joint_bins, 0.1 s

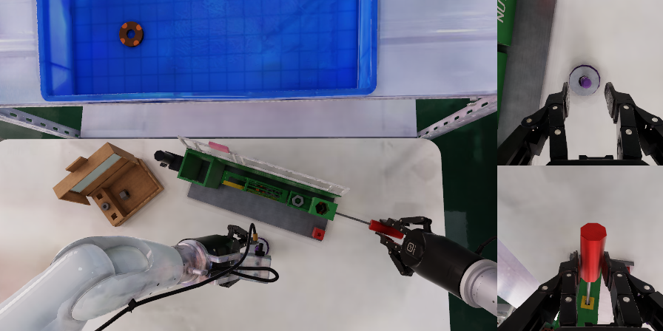R joints 84 -40 -97 77 -87 -34 -146, 421 -207 93, 26 35 -90, -95 26 -18, 22. L joints -84 61 80 -71 96 66 -34, 352 76 96, -3 -36 -93, -100 9 0, 37. Camera 470 4 870, 10 11 -99, 5 -99 -11

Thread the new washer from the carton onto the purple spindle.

128 128 128 128 128 128 128 0 128 128 128 129 128 128 128 98
